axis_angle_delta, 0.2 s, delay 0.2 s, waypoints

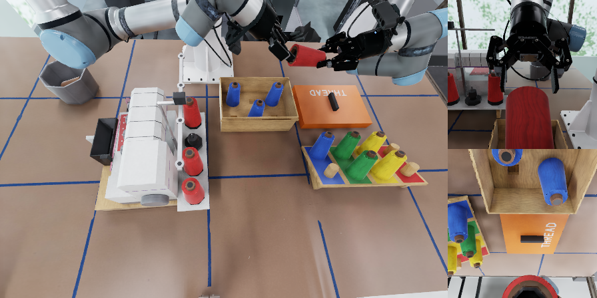R 302 252 326, 1 79 -62, -100 0 -1, 80. L 307 359 300, -1 -93 -37, -100 1 2, 49. Camera 801 6 705, -41 7 -91, 6 100 5

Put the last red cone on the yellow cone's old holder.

right position: -0.6 -11.0 1.0; rotation: -0.13 -0.75 0.65 30.1; gripper: 8.0
left position: 3.6 -7.2 0.0; rotation: 0.20 0.86 0.46 29.7; gripper: 0.9
